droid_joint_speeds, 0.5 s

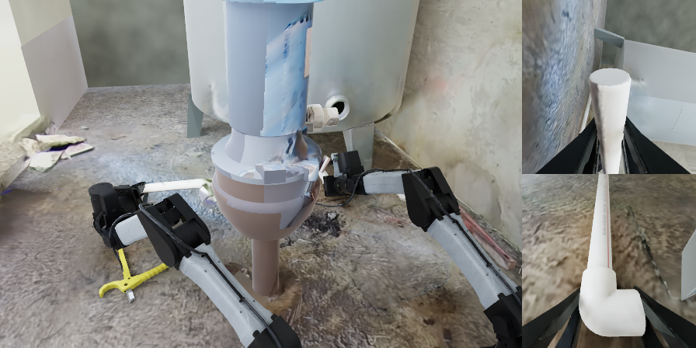R joints 15 160 131 -4 10 7, 697 -76 19, 85 4 -53, 4 -100 -1, 55. L joints 40 155 118 35 64 -99, 585 530 128, 92 -40 -2, 9 16 98, 25. Camera -447 335 748, 86 -12 -50, -14 -99 0

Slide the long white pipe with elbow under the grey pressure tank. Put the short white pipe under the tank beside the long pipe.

[-0.01, 0.00, 0.00, 0.01, -0.01, 0.00, 0.86, 0.00, 0.01, 0.01, 0.00, 0.00, -0.01, 1.00]
